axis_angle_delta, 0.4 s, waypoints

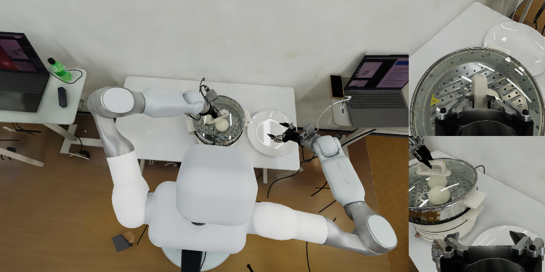R 454 -352 273, 52 53 -67, 71 -70 -1, 90. L 517 -59 272, 28 -42 -86, -81 -59 2, 22. Camera -18 -8 1359, 35 2 -94, 8 -100 1

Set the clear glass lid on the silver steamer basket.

right position: 0.0 0.0 0.0; rotation: -0.30 0.93 -0.20 0.1; gripper: 9.0
left position: 0.0 0.0 0.0; rotation: 0.35 0.38 -0.86 0.3; gripper: 5.0
